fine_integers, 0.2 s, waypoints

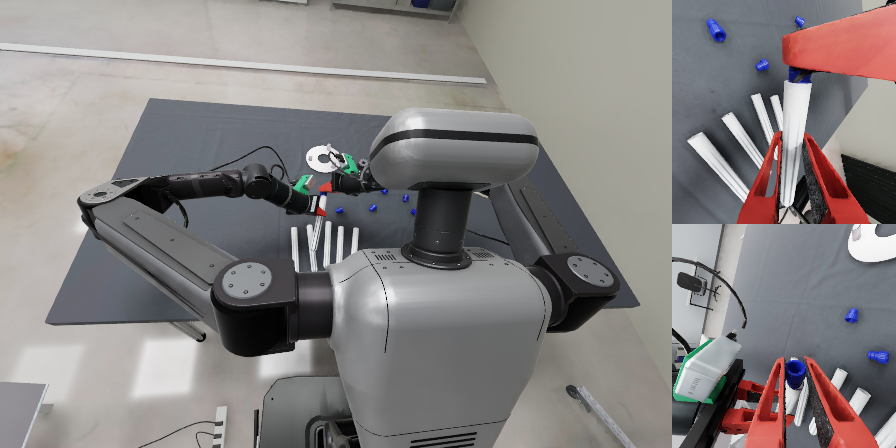R 410 92 166, 34 66 -67, 27 -75 -60, 20. L 341 112 137, 7 -70 -71, -37 -68 63, 18. Camera -110 193 850, 50 -15 -85, -8 -99 13
40976,9220,16615,-23619,-1735,-5545,1962,34120,11161,13661,23388,-4178,2632,1835

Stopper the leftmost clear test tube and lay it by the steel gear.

40599,9077,16347,-23542,-1076,-5242,0,34107,11201,13604,23430,-4171,2669,0
